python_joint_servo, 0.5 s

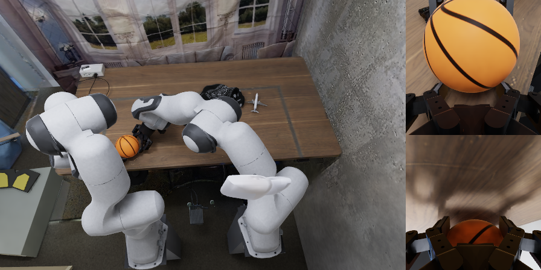R joints 41 49 3 -93 63 132 9, 422 316 21, -36 61 -70, -86 -51 0, 72. L joints 8 23 29 -144 -76 121 117, 379 388 24, 36 -61 -70, -86 -51 0, 72. Camera -200 2 1129, 51 -3 -86, -8 -100 -1
right.servo_j([0.711, 0.851, 0.051, -1.620, 1.102, 2.295, 0.150])
right.gripper.move(0.072)
left.servo_j([0.145, 0.403, 0.505, -2.509, -1.324, 2.119, 2.047])
left.gripper.move(0.072)

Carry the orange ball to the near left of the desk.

right.servo_j([0.707, 0.839, 0.051, -1.635, 1.103, 2.298, 0.148])
left.servo_j([0.144, 0.395, 0.510, -2.516, -1.318, 2.127, 2.046])
